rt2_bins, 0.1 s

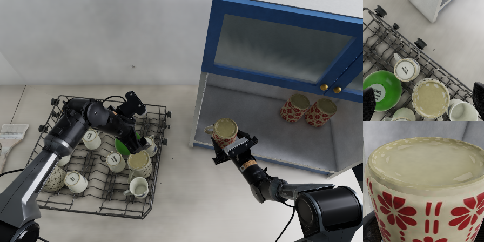R 378 -207 157, 91 35 -21, 38 -91 16, 81. L 351 84 246, 23 -40 -89, -85 -53 2, 99. Camera 11 -2 871, 52 -7 -85, -6 -100 4

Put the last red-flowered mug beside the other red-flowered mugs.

0 135 121 129 129 127 121 91 128 139 127 129 131 142 0
